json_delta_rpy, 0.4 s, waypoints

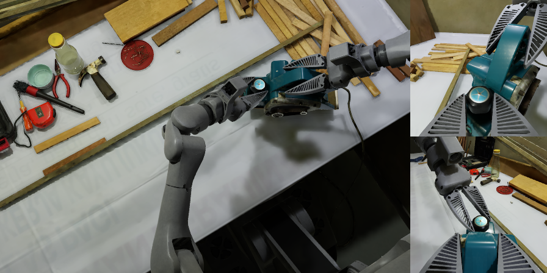R 500 -183 179, 39 72 -57, 87 -50 -3, 64. L 542 -108 125, 11 -80 -59, -99 -15 1, 46. Camera 221 261 1381, 21 -13 -97, -51 -86 0

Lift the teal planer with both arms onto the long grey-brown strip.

{"right": {"position": {"x": 26.1, "y": 17.2, "z": 16.9}, "rotation": {"roll": 0.2, "pitch": -1.7, "yaw": 0.6}, "grip": 0.19}, "left": {"position": {"x": 20.8, "y": 12.8, "z": 9.0}, "rotation": {"roll": -0.7, "pitch": -0.9, "yaw": 0.0}, "grip": 0.00}}
